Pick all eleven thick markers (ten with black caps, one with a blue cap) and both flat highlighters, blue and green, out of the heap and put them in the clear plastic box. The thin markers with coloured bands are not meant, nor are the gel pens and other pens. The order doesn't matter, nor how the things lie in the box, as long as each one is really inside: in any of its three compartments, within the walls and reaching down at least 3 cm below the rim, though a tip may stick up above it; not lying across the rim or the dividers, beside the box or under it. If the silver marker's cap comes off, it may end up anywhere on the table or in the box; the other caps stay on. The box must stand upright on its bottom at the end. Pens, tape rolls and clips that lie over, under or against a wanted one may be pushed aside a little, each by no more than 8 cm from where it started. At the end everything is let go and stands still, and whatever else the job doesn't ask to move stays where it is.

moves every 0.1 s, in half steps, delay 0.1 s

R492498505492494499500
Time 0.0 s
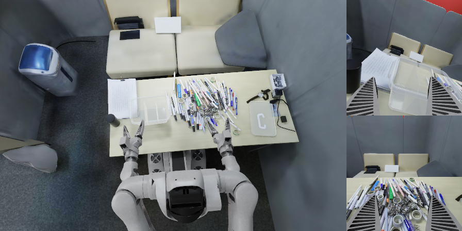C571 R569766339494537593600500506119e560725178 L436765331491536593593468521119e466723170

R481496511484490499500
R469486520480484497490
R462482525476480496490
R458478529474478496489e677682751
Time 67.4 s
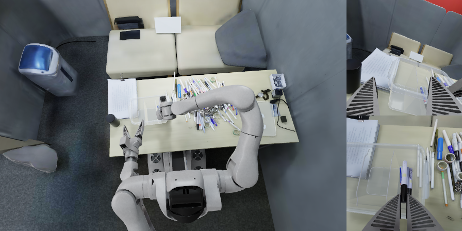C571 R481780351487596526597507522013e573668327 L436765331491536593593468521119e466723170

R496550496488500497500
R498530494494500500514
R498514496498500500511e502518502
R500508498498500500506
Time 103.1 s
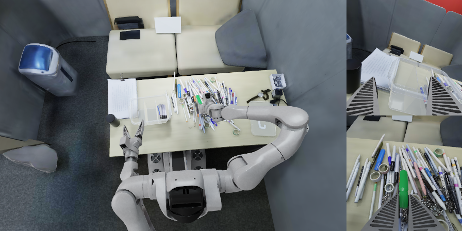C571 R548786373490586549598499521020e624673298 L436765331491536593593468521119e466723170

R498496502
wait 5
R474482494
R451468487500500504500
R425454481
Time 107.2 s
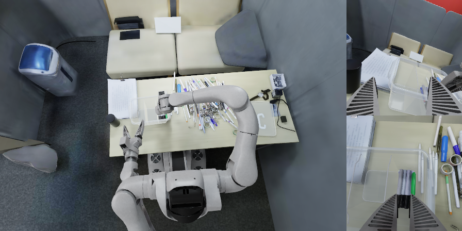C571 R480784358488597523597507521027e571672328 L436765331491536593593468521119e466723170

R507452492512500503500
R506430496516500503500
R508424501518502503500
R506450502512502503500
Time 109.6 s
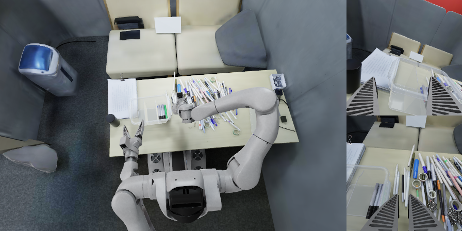C571 R508774368487585552598502522022e593660320 L436765331491536593593468521119e466723170

R549548521510504503500e504496496
R547552517508504501500e494494500
R544542525512500501500
R547546523510500501500
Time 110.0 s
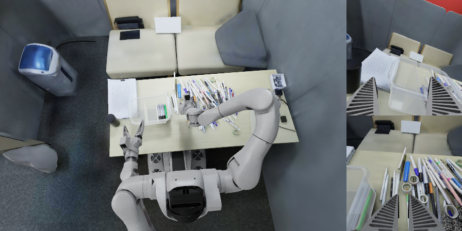C571 R518783374487580559598501520022e596662319 L436765331491536593593468521119e466723170

R549552517508502501500
R551552519510504501500e502528506
R547550517508504501500e500528506
R527534510
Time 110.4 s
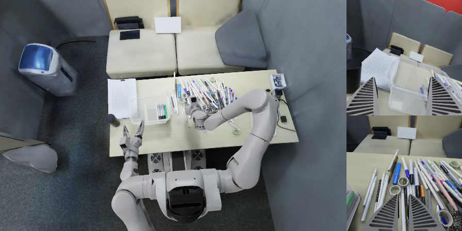C571 R528791379488575565598500518022e598667320 L436765331491536593593468521119e466723170

R526530508504500500500
R527528510506500500500
R528530506
R520526505502502500500
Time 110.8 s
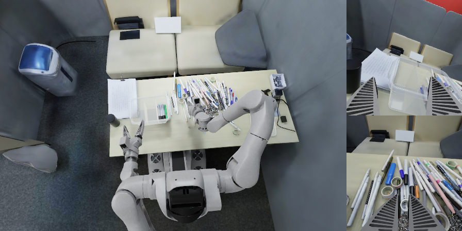C571 R532796381488573568598500518022e598670320 L436765331491536593593468521119e466723170

R518520505
R518520501502500500500
R516516501e514520495
R514516499e514520495
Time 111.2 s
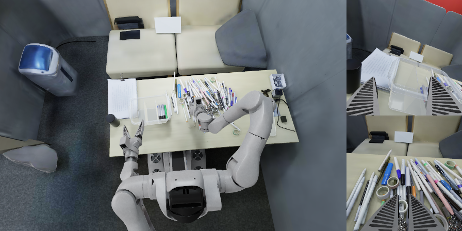C571 R534798383487571570598500518022e599673320 L436765331491536593593468521119e466723170

R516516499500502498500
R512516499
R512516501
R512512499
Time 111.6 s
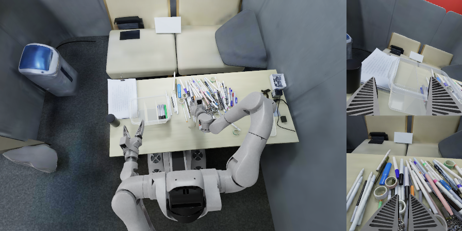C571 R536799383488570570598499518022e601675320 L436765331491536593593468521119e466723170

R506510496e510512495
R504508496e510512497
R506508496
R504508496
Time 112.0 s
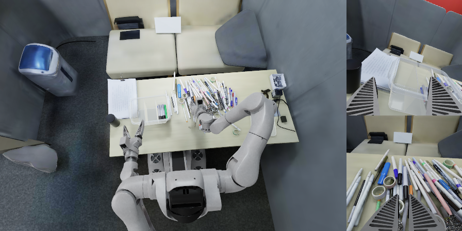C571 R537800383488570570598500517022e602676319 L436765331491536593593468521119e466723170

R502506496
R502506496
R502504498
hold
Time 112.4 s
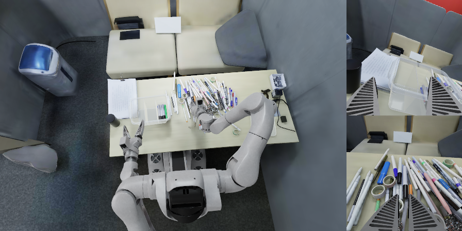C571 R537800383488571570598499518022e602677319 L436765331491536593593468521119e466723170

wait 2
R497512516
R494524532502498500500
R494530536
R494532534500498500500e506536498
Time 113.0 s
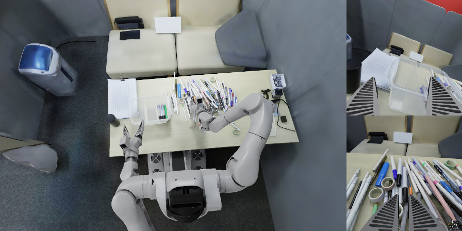C571 R536804389488570570598499518022e601680320 L436765331491536593593468521119e466723170

R494528524e510534495
R501528512
R496516504
R492504499
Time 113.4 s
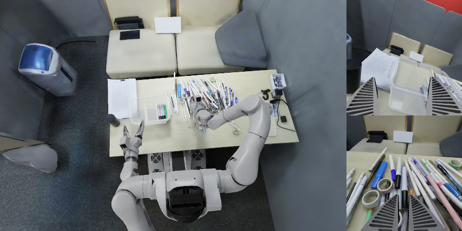C571 R536808392488570570598499518022e601685320 L436765331491536593593468521119e466723170

R490500497
R488502497e504510496
R494508498e506514496
R504514498
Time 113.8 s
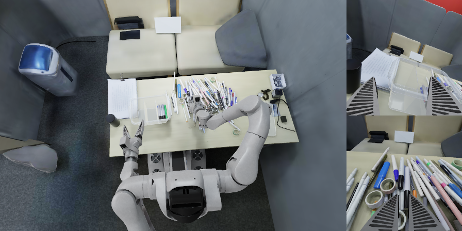C571 R534809392487570570598499519022e601686320 L436765331491536593593468521119e466723170

R504512498
R500508500
R498504500500498500495
R496500500500498500495
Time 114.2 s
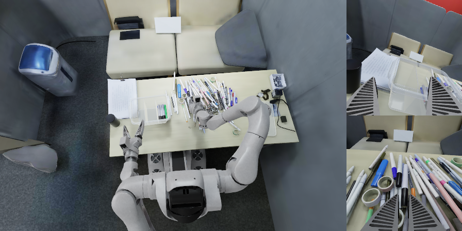C571 R535811392487570570598499519020e601688320 L436765331491536593593468521119e466723170

hold
hold
hold
hold
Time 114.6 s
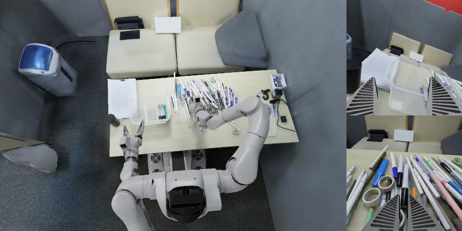C571 R534811392487570570598499519017e601688320 L436765331491536593593468521119e466723170

R498498500500500500492
R498498500500500500492
hold
hold
hold
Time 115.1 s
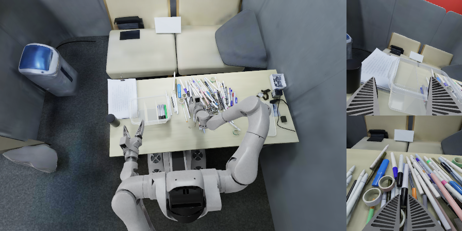C571 R534811392487570570598499519013e601687320 L436765331491536593593468521119e466723170

R500484500500500500505
R500470500
R504448502e525470486
R506434502e529462480
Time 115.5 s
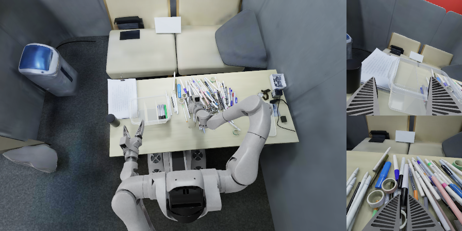C571 R534806391487571569598499520013e603684319 L436765331491536593593468521119e466723170

R502430504
R502434506
R504462506
R504484504
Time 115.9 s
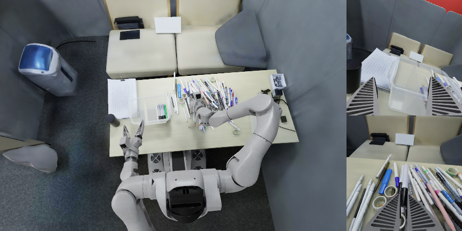C571 R534794392486570570598499520013e607678316 L436765331491536593593468521119e466723170

hold
hold
R504502500
R504502500
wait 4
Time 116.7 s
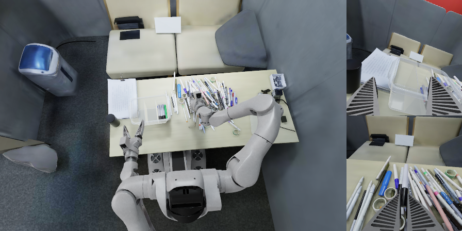C571 R534794392487570570598499519013e607676316 L436765331491536593593468521119e466723170

R481482483498498502500
R464464467494498502500
R441440454492496503500
R432428445492494503500
R428422443492494501500
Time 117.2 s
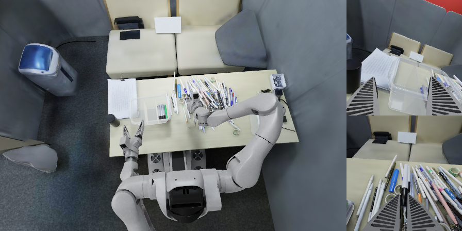C571 R524785382484574565598502521013e605670316 L436765331491536593593468521119e466723170

R428422441490494499500e466436506
R426424437490494499500e458432505
R424424439492492499500
R438440446492492499500
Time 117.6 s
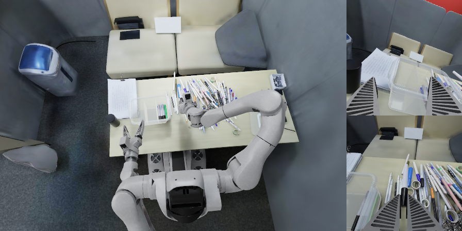C571 R510770369482579558597504523013e599660317 L436765331491536593593468521119e466723170

R451456455492494499500
R455462457494496500500e458448497
R468476472496496500500e462450495
R458474475496494500500
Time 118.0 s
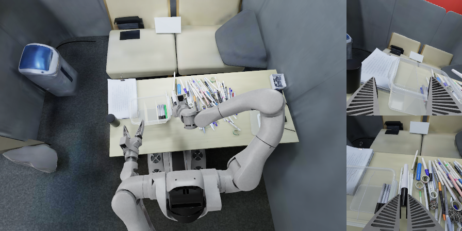C571 R501763360481583553596505526013e592652317 L436765331491536593593468521119e466723170

R448476464492496499500
R445480458490496497500
R466490472492498497500
R465520480488500497500
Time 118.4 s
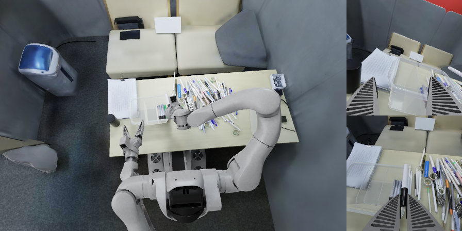C571 R492759353481586548596506528013e585650319 L436765331491536593593468521119e466723170

R455542479480504497500
R451550477478504497500
R463560487480502497500
R474572496482502495500
